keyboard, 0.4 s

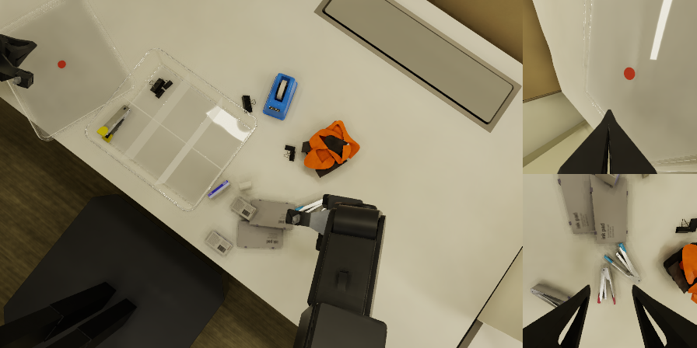R 134 756 -8, -15 99 4, 16 -1 99, 60. L -515 779 386, 42 71 56, -43 70 -57, 0. Camera 832, 0 99 12, 100 0 0

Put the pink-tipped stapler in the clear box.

R> d13 f10 s12 q1 z2
